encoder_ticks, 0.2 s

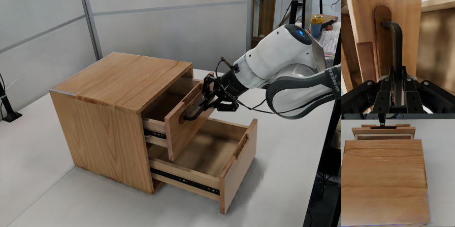R joints 6 -30 -2 -151 -2 166 91, 536 34 273, 71 6 -71, -70 -5 -71, 14. Camera 128 733 765, 52 -67 -53, -82 -56 -9
2111,1701,2021,327,2021,3941,3083,14

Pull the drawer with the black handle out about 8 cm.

2111,1701,2021,327,2021,3941,3083,0
